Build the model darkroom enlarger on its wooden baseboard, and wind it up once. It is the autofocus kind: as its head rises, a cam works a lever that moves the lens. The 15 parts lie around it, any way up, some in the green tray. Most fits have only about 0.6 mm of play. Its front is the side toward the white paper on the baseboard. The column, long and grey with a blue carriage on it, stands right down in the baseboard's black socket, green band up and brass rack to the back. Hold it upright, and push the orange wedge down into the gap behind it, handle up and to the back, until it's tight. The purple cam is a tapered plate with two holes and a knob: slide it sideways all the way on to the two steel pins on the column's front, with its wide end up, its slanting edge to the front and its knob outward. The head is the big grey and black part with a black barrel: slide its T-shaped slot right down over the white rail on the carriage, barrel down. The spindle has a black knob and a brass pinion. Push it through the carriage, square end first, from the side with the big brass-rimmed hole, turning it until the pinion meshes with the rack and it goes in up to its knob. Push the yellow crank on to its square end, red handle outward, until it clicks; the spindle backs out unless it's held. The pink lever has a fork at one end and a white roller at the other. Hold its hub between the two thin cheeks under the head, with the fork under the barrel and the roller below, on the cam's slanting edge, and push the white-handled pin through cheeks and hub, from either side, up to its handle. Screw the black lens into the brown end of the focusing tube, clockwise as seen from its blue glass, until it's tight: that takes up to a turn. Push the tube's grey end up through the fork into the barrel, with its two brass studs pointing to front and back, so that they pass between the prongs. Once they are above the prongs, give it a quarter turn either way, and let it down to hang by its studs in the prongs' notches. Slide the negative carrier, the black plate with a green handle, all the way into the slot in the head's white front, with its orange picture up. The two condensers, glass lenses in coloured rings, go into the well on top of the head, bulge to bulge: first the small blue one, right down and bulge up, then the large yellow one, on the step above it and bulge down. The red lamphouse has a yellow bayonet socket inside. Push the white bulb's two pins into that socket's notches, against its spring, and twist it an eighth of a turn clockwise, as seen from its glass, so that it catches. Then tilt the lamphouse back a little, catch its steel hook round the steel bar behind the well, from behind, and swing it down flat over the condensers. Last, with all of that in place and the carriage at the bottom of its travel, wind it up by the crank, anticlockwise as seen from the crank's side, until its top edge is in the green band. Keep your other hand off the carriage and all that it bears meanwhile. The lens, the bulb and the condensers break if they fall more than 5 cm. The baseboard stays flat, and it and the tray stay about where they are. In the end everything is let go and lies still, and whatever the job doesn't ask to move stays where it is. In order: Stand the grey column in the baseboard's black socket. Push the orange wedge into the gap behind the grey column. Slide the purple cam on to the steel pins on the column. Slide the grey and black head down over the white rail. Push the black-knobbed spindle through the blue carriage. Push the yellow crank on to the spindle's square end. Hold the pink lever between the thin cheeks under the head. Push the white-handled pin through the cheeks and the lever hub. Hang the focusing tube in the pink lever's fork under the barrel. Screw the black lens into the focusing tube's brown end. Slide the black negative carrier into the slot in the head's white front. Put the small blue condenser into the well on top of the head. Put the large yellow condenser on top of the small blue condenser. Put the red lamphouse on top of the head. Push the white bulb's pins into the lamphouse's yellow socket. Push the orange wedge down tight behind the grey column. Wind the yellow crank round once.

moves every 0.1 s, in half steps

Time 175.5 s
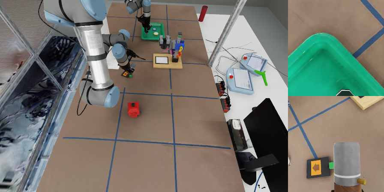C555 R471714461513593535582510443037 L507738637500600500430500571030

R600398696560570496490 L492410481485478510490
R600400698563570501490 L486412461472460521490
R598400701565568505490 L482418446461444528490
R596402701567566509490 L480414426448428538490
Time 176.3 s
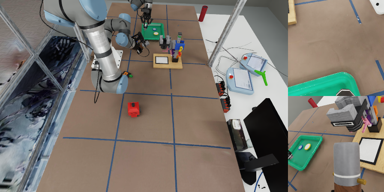C555 R494692509538566565541551424037 L504717621486590459404498527030

R591414707579554524490 L489404417435412547490
R591416707581550527490 L493400418435412547490
R589418710584548529490 L497396418431410550490
R589420710586544531490 L503390417429404550490
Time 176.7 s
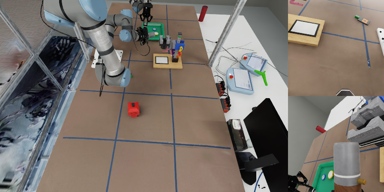C555 R506682534548547574518577439037 L503706611492573432402482492030

R587422710588542533490 L505384415423400553490
R587424708588538535490 L509380417421396555490
R585428706588534537490 L514378422420396557490
R575436687580528534490 L516378428419396555490
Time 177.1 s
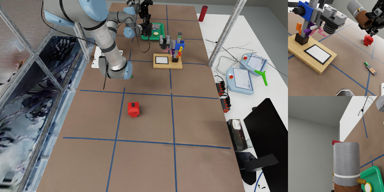C555 R516673559556526579499595470037 L504693601513549414419456463030

R566444668572522530490 L521378435419396555490
R548458630557516524490 L522382443419396555490
R537468599542512518490 L525386451421396555490
R521480564527506511490 L524394461423398553490
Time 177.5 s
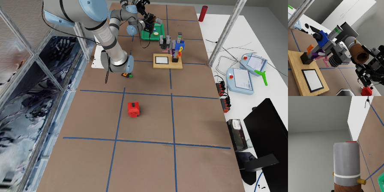C555 R523668575560512579487599495037 L507679592543526413451426454030

R512488539517504506490 L523400467427400550490
R504492522509502505490 L520416476436412545490
R501496512 L518430480444422538490
R499496508 L520450480459442529490
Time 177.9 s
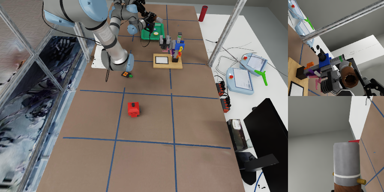C555 R525667579561510579484599500037 L510668588569515430483408464030

R498498504 L524466479470458521490
R498498504 L528482477481476512490
L531492474489486507490
L530496477494494503490
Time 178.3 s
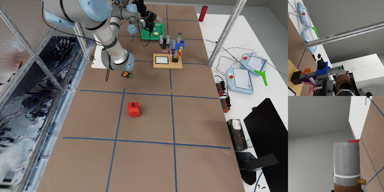C555 R524667579561510579484599500037 L512665586577513438494404472030

L526500481
L519502486
L511502491
L508500495
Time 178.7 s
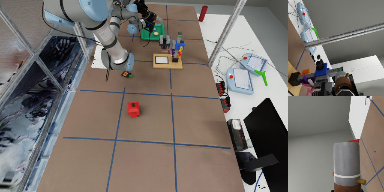C555 R524667579561510579484599500037 L515665584578513438494404473030

L504500498
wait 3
L502500498
L504500496502498502490
L504500496
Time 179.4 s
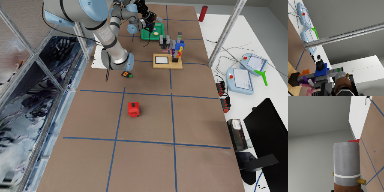C555 R524667579561510579484599500037 L516666583578513439494404472030

L504500496
L506498495
L508498495
L509498493
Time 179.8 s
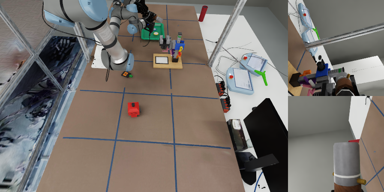C555 R524667579561510579484599500037 L516666583578514439495404472030

L511500491
L509500493
L508502495
L506502495
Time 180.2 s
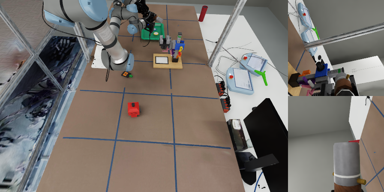C555 R525667579561510579484599500037 L517666582578514439495404472030

L504500498
R496500502
R494500505
R494500505
R494500505
R494500505
R494500505
R494500505
R494500505
R494498505
R494498505
R494498505
R494500505 L500500502509500493490
R494500505 L498500502517502486490
R494500505 L498500502543506465490
